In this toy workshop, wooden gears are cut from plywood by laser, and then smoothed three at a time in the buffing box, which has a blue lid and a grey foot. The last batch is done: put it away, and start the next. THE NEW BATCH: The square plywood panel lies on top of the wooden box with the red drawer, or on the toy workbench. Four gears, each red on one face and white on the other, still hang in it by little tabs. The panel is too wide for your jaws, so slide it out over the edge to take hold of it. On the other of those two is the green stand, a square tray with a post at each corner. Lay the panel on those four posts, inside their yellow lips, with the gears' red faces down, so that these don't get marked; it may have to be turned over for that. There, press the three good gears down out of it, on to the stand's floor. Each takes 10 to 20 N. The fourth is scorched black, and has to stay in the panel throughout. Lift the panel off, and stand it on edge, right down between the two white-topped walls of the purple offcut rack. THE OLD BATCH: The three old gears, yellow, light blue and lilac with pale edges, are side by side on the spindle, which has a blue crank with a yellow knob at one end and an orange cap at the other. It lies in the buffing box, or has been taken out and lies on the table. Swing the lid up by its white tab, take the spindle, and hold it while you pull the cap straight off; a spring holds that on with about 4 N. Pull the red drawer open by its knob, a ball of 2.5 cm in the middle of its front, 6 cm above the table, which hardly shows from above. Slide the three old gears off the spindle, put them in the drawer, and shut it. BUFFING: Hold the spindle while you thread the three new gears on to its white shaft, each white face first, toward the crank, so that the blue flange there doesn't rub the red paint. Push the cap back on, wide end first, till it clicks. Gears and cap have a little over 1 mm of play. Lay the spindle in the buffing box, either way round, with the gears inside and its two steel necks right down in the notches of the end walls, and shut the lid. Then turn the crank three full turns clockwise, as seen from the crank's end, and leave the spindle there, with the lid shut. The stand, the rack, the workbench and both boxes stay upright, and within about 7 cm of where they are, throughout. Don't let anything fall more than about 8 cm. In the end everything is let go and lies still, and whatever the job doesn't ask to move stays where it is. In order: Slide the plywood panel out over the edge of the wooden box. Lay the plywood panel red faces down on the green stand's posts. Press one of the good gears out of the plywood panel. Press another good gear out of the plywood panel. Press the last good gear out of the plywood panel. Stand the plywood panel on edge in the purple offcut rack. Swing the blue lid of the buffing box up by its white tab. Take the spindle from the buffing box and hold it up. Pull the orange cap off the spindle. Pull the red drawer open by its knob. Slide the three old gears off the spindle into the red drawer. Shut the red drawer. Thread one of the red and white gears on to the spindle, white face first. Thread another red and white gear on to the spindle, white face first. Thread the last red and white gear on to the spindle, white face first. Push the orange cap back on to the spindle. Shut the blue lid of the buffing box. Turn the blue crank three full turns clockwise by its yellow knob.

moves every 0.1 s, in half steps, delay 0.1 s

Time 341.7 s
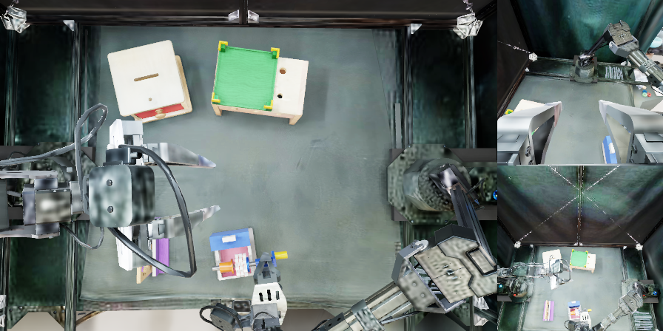C587 R512688210491574566509567426017 L494602253587549504494503600046

R498518502
R498512502
R498508502
R498504502
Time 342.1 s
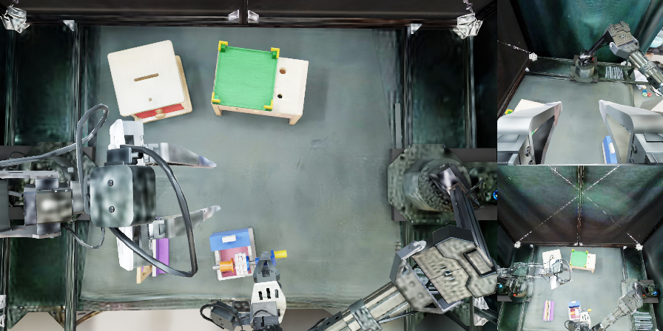C587 R512690210491574566509567426017 L494602253587549504494503600046

R498504502
R498504502
R498504502
R498504502
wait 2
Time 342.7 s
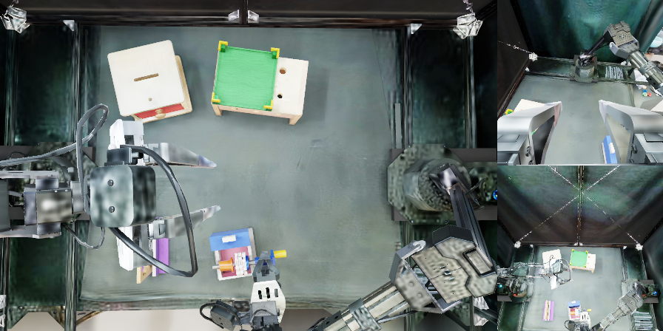C587 R512690210491575566509567426017 L494602253587549504494503600046

hold
hold
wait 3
R500510500
R500516500500498502490
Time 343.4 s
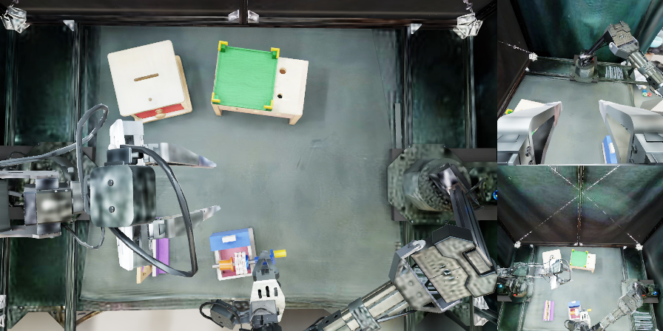C587 R512691210491575566509566426017 L494602253587549504494503600046

R498520500
R498514500
R498510500500496502490
R498512500
